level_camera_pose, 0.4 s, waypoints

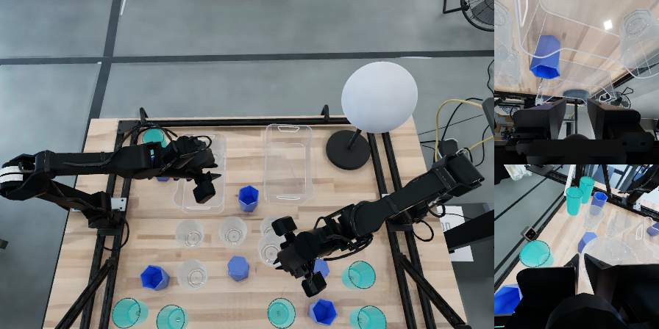R 74 828 118, -63 75 -22, -43 -9 90, 8. L -97 835 381, 67 70 25, -34 0 94, 28. Camera 1018, -1 90 43, 100 1 0
R518707279437575478457491590008 L476709345567570525466500594028

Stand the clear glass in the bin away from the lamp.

R509704294439575474452491588000 L481694329566570527457506590028
